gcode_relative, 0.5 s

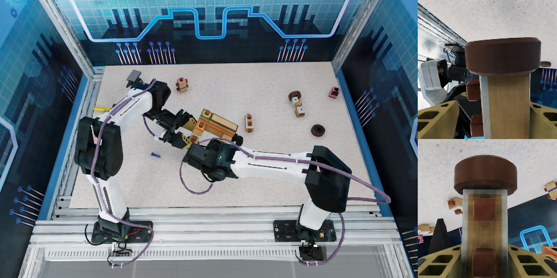R 257 -35 144, 77 -11 -63, 37 88 30, 31. L 279 62 161, -33 -78 -53, 94 -30 -15, 56. Camera -165 -2 933, 49 1 -87, -1 -100 -2

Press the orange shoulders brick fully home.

T1 G91 G1 X14.5 Y-12.0 Z-5.7 A3.2 B4.0 C-0.1 S18.0
T2 G91 G1 X2.0 Y-0.6 Z-0.3 A-0.1 B-0.3 C0.6 S55.6
